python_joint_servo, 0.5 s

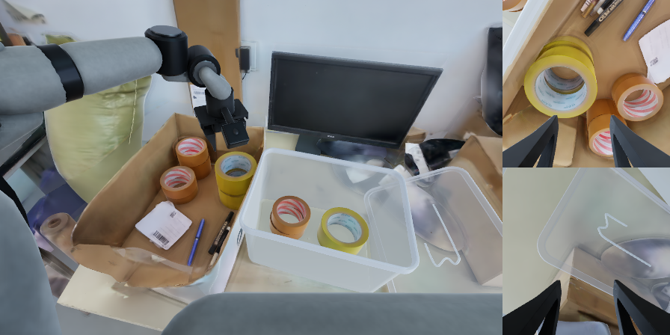R joints -91 109 -92 -115 -11 -30 -68, 266 -392 287, 0 0 -100, 89 46 0, 44. L joints -67 44 -61 -91 -19 -31 -81, 510 124 243, 0 1 -100, -39 92 1, 44. Torso joints 640. Base. Camera 64 58 620, 70 0 -72, 0 -100 0
right.servo_j([-1.582, 1.906, -1.604, -2.007, -0.197, -0.527, -1.193])
right.gripper.move(0.044)
left.servo_j([-1.168, 0.763, -1.061, -1.591, -0.329, -0.533, -1.421])
left.gripper.move(0.044)
torso.move(0.640)
base.move(0.000, 0.000, 0.000)

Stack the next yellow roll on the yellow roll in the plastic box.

right.gripper.move(0.045)
left.servo_j([-1.044, 0.640, -0.963, -1.318, -0.574, -0.911, -1.296])
left.gripper.move(0.045)
base.move(0.000, 0.000, 0.001)
